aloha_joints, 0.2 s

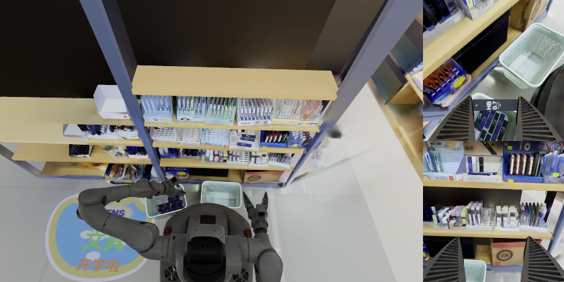R joints -128 3 9 -164 4 -17 5, 338 -270 539, 93 -2 -37, -1 -100 4, 116. L joints -59 74 150 -126 -72 25 10, 431 191 343, 36 -33 -87, -76 -65 -6, 83. Camera -109 -12 1783, 54 0 -84, 2 -100 1
[-1.022, 1.289, 2.623, -2.203, -1.263, 0.429, 0.171, 0.69, -2.237, 0.056, 0.155, -2.857, 0.070, -0.291, 0.092, 0.97]

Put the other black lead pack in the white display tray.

[-1.054, 1.231, 2.596, -2.308, -1.425, 0.402, 0.354, 0.50, -2.237, 0.056, 0.155, -2.857, 0.070, -0.291, 0.092, 0.97]
